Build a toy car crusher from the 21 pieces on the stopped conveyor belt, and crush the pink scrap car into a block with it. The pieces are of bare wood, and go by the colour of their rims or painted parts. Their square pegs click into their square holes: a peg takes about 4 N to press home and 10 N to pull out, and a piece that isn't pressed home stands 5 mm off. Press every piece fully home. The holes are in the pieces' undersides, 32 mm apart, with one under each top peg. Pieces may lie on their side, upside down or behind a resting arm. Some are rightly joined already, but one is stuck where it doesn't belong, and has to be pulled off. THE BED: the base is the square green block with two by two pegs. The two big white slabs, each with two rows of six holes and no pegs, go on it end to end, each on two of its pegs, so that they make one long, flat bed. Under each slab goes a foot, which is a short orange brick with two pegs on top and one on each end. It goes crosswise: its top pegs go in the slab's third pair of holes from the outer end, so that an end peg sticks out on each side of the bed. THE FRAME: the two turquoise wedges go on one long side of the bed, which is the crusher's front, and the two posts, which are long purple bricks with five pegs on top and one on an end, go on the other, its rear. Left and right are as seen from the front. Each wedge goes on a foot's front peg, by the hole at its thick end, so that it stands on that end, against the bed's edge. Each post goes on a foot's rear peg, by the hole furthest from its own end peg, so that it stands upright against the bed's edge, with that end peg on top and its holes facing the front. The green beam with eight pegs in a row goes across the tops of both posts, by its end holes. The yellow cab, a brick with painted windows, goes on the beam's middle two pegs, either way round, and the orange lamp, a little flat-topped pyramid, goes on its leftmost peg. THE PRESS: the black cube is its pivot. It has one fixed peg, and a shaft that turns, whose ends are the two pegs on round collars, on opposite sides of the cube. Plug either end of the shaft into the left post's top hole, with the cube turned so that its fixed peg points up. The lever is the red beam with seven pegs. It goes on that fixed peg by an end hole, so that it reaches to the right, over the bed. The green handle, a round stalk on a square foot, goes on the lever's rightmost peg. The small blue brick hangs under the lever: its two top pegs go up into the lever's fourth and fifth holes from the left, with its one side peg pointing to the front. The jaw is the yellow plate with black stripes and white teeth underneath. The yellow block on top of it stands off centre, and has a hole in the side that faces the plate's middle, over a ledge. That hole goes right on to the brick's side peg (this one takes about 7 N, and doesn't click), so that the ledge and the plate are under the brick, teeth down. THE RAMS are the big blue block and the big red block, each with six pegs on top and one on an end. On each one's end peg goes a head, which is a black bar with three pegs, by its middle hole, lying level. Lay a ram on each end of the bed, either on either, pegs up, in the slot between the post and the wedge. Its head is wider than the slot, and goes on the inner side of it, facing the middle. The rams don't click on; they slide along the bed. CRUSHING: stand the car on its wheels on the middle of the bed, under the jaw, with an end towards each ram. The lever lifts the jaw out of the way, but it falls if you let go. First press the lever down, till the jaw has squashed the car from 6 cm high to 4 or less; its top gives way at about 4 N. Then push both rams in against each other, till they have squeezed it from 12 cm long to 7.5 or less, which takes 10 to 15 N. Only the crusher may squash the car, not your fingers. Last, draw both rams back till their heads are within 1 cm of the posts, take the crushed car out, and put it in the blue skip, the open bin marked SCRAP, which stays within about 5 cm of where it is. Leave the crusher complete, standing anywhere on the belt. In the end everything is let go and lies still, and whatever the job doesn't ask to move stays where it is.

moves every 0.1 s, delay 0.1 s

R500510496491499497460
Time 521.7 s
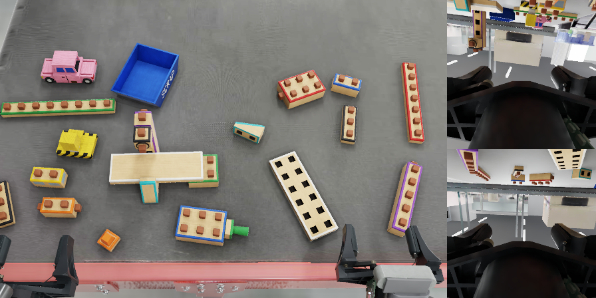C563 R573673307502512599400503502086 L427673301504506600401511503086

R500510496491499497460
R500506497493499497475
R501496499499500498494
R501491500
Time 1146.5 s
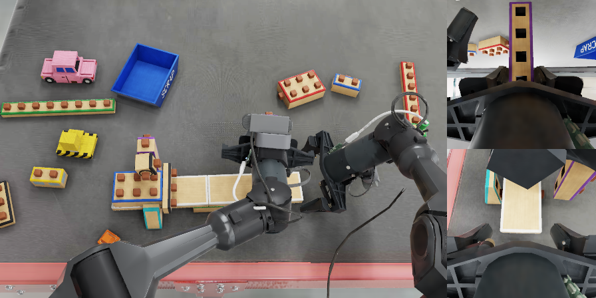C563 R545701335443582497493498600084 L526680355507551586400499508031

R493508499498501504500 L499490502508499501490
R495507499498501503500 L497488503507499501490
R494506499499501504500 L496489503506500502490
R494506499499501504500 L495490502506500502490
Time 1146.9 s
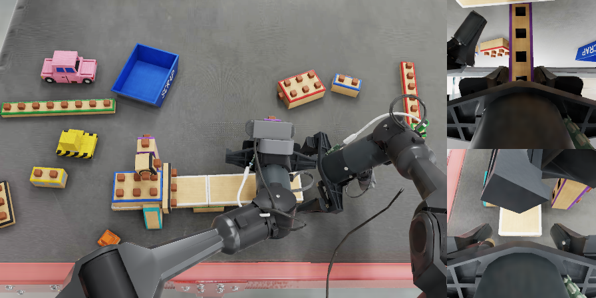C563 R544702335441580497493498600084 L527682354506550587400501507031

R493507498498501504500 L495491501506500502490
R493507498498502504500 L496492501507500502490
R494507498498502504500 L497489501507501502490
R495506498498501503500 L497487502507501502490
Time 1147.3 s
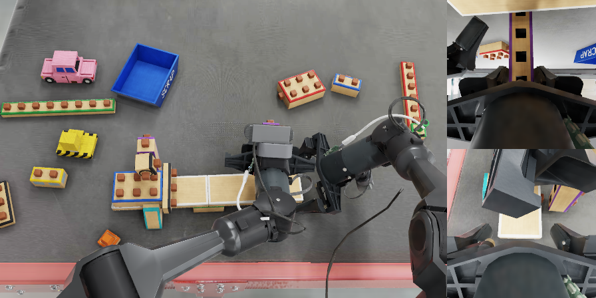C563 R543703335439579498494498600084 L527684354506550587400500506031

R496505499498501503500 L497484503506501502490
R496505498498501502500 L496483504506500502490
R496504499 L496483504506500502490
R496504499 L496483504506500502490
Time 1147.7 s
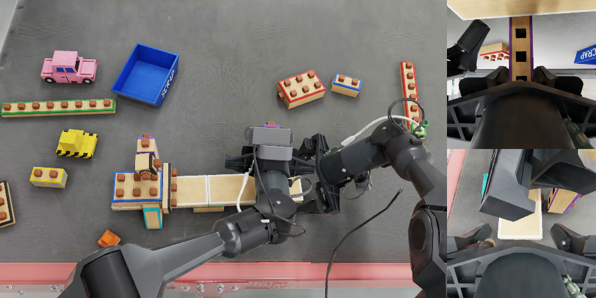C563 R542703335439579498494498600084 L527685353506550587400500507031

R497504499499501502500 L496482504506500501490
R497504499499501502500 L496481504506500501490
R497504499498501502500 L496481504506500501490
R497504498498501502500 L496481504506501501490
R497504498498501502500 L496481504506501501490
R497504498498501503500 L496481504506500501490
R497504498498501503500 L495481504506500502490
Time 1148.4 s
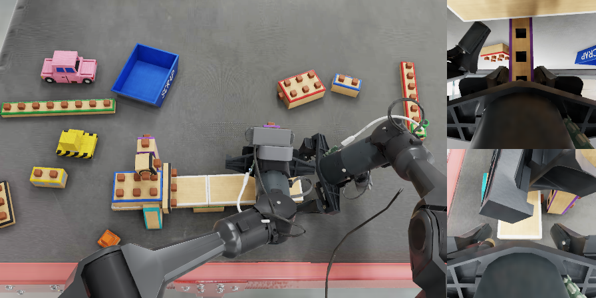C563 R543703335439579498494498600084 L527685353506550587400500507031

R496504498498501502500 L495481504506500502490
R496504498498501502500 L495481504506500502490
R496504498498501502500 L495481504506500501490
R497504498498501502500 L496484503505500501490
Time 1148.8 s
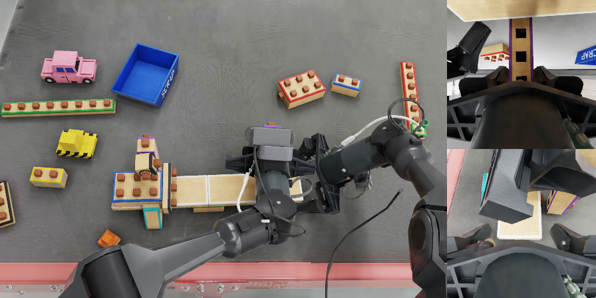C563 R542703335439579498494498600084 L527685354506549587400500507031

R497504498498501502500 L497488502504500501490
R497504498498501502500 L496488502504500501490
R497504498498501502500 L496488502504500501490
R497504498498501502500 L496488502504500501490
R497503498 L496488502504500501490
R498502498 L496488502504500501490
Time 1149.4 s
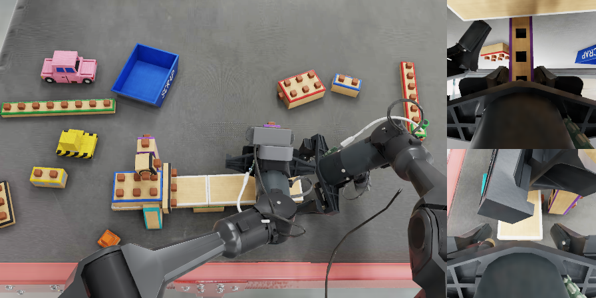C563 R542704334438578497494499600084 L527685354506549587400500507031

L496488502504500501490
L496488502504500501490
L496488502504500501490
L497489502503500500490
